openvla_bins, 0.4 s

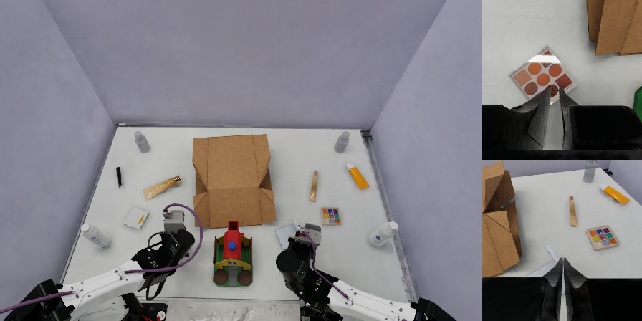R 194 218 887, 26 -71 66, 97 21 -16, 0. L -206 271 962, -1 -28 96, 100 0 1, 11. Camera 980, -1 -56 -83

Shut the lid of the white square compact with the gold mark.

132 124 153 127 127 125 0 108 100 125 97 108 148 131
